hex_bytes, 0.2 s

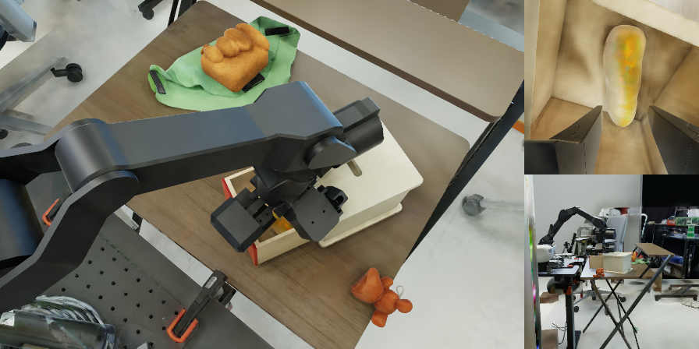R 6 545 228, -14 98 15, -71 0 -71, 36. Camera 610, 0 90 45, 100 0 0

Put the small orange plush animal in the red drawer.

7FA8047EC7FA7FE7F9919
